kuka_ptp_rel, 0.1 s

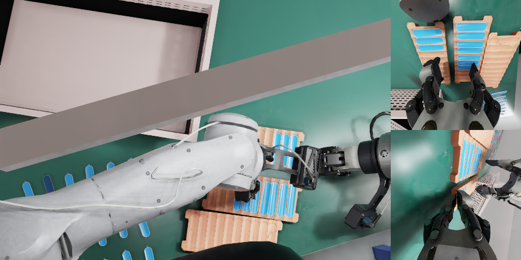R joints -73 -26 37 -82 -153 20 -43, 275 -239 21, 13 80 -58, 9 58 81, 0. L joints 27 -96 5 -67 43 -33 -58, 277 -140 45, -10 -22 -97, -93 38 1, 63. Camera 205 -17 1186, 15 -4 -99, -23 -97 0

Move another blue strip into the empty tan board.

L: PTP_REL {A1 -0.18, A2 -2.02, A3 -0.02, A4 3.59, A5 0.32, A6 -1.26, A7 1.20}
L: GRIP(62.2)
